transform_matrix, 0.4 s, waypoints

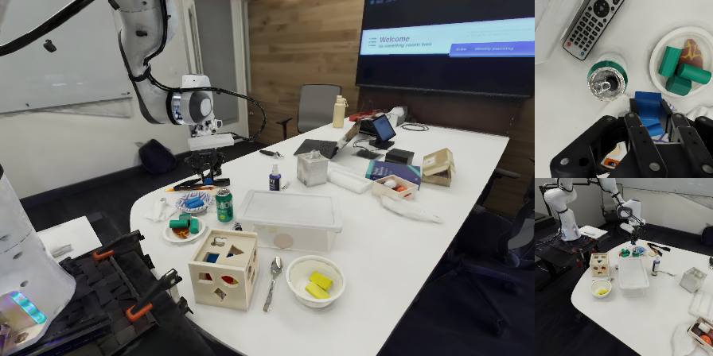R 516 209 185, -1 1 -100, -94 35 1, 28. Camera 81 -513 586, 64 63 -44, 69 -72 -2
matrix: -0.354 -0.935 -0.006 0.516 -0.935 0.354 0.009 0.209 -0.007 0.009 -1.000 0.185; gripper: 0.028

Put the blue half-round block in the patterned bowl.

matrix: -0.004 -1.000 -0.002 0.523 -1.000 0.004 -0.006 0.301 0.006 0.002 -1.000 0.163; gripper: 0.000
